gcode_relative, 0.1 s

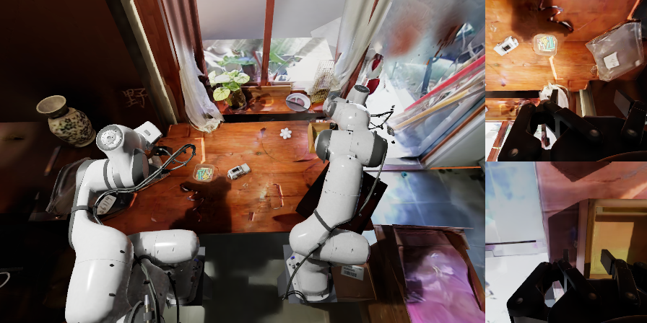R 659 -543 65, -2 1 -100, 8 100 1, 56. L 347 333 392, 45 -1 -89, 2 100 0, 89. Camera -198 0 1203, 52 0 -85, -2 -100 -1

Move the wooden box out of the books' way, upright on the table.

T1 G91 G1 X-0.1 Y0.1 Z-1.2 A0.0 B0.0 C0.0 S55.5
